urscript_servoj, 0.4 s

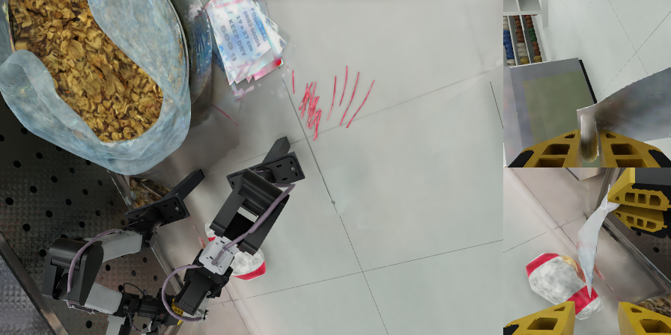R joints 126 60 30 -4 -5 -18, -206 68 519, -56 62 -55, 62 75 21, 26. L joints 152 67 27 -10 -59 44, -284 176 499, -69 -61 -39, 30 25 -92, 8. Camera 256 -500 1303, -22 33 -92, -40 -89 -23
servoj([2.1917, 1.0451, 0.5206, -0.0657, -0.0937, -0.3188]) # right
rq_move(184) # right
servoj([2.6575, 1.1765, 0.4632, -0.1743, -1.0276, 0.7670]) # left
rq_move(232) # left

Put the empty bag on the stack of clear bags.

rq_move(186) # right
servoj([2.7011, 1.0693, 0.3999, -0.1260, -1.1556, 0.8452]) # left
rq_move(255) # left
